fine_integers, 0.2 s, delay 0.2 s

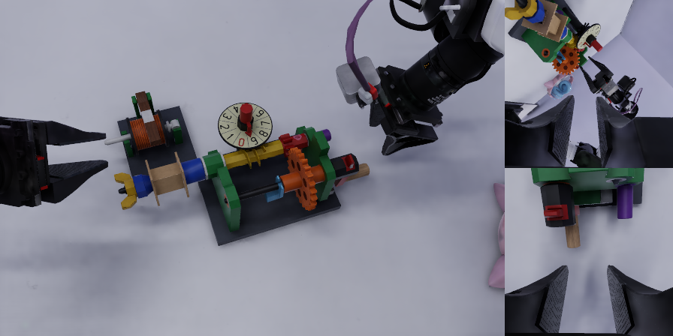R 379 -205 104, -12 52 -84, 97 26 2, 42. L 274 156 230, 59 -49 -64, 75 3 66, 23. Camera 3 12 706, 47 -5 -88, -1 -100 5
37926,-20461,10360,-16115,-21191,-4928,4163,27431,15612,23034,17410,14666,1893,2347

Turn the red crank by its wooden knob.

36031,-19950,7578,-14909,-20446,-5234,4240,27419,15611,23013,17422,14659,1882,2350
